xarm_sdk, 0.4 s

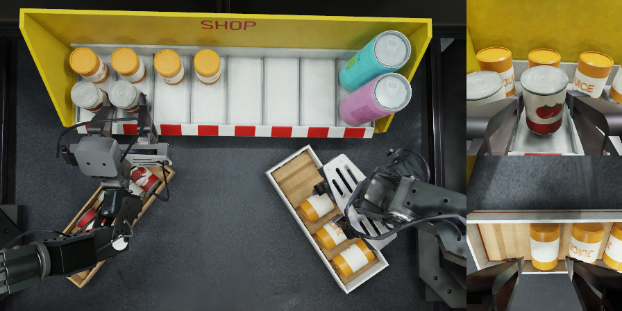R 92 -186 72, -11 14 -98, -84 -54 2, 49. L 268 154 135, 97 -2 -26, -1 -100 5, 40. Camera 149 -2 708, 5 -3 -100, 0 -100 3
right.set_servo_cartesian([92.4, -185.7, 72.5, 179.0, 10.0, -57.2])
right.set_gripper_position(775)
left.set_servo_cartesian([267.6, 153.5, 135.0, 169.2, -74.9, 9.8])
left.set_gripper_position(634)

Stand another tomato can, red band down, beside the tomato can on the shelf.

right.set_servo_cartesian([92.7, -185.3, 38.0, 179.4, 10.6, -57.6])
right.set_gripper_position(764)
left.set_servo_cartesian([267.1, 154.3, 121.9, 177.4, -74.7, 1.9])
left.set_gripper_position(446)
